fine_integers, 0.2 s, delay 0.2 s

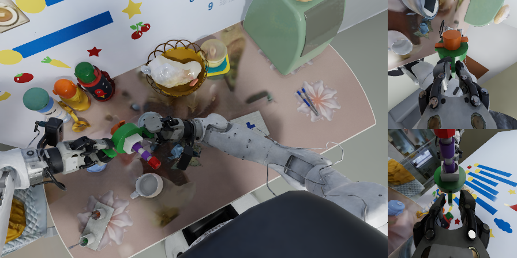R 426 7 269, 31 78 54, 28 -62 73, 33. L 417 100 340, -9 -80 -60, 30 -59 75, 8. Camera 213 -20 914, 22 -14 -97, -54 -84 0
42639,719,26914,-6225,-13129,-26543,3342,41668,10030,34019,22065,2861,-2659,846

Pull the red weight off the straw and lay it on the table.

41191,-1968,24659,-6085,-13273,-26417,4356,41926,10104,33760,21975,2853,-2680,0
